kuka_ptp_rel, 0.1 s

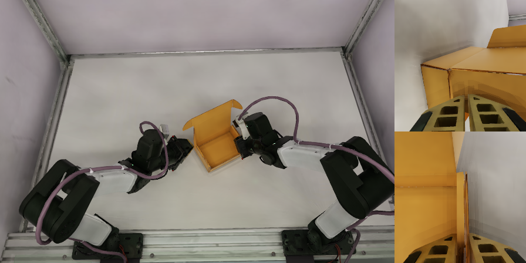R joints 32 94 40 3 2 3, 325 -108 32, 55 31 -78, 46 -89 -2, 7. L joints -33 85 25 30 16 -75, 283 60 77, 53 -69 -50, 23 -45 86, 0. Camera -141 21 943, 49 2 -87, -1 -100 -3

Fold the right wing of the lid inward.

R: GRIP(5.4)
L: PTP_REL {A1 0.05, A2 -0.10, A3 0.04, A4 -0.08, A5 0.07, A6 0.03}
